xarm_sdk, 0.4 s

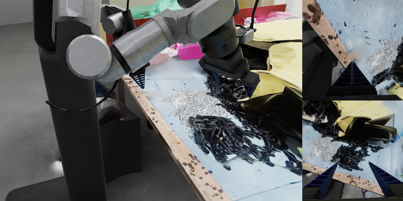R 349 -306 216, 56 17 -81, 28 -96 0, 103. L 241 124 39, 27 -20 -94, 88 -35 33, 3. Camera -117 -840 556, 33 80 -50, 93 -38 0
right.set_servo_cartesian([348.5, -306.3, 215.6, -179.8, -35.5, 16.2])
right.set_gripper_position(850)
left.set_servo_cartesian([240.9, 123.9, 39.0, 160.9, 4.3, 66.6])
left.set_gripper_position(26)

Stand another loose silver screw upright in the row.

left.set_servo_cartesian([250.9, 141.5, 43.9, 157.2, -9.8, 55.6])
left.set_gripper_position(0)
